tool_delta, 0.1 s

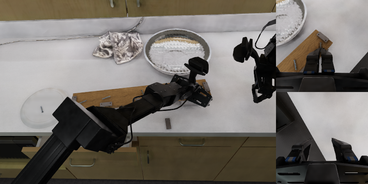R 369 580 430, 0 100 -1, 37 1 93, 62. L 191 639 489, 51 68 53, 72 0 -70, 2. Camera 715, -4 79 61, 100 6 0

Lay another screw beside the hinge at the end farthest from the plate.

R500500500500500500501 L506496499500501500498
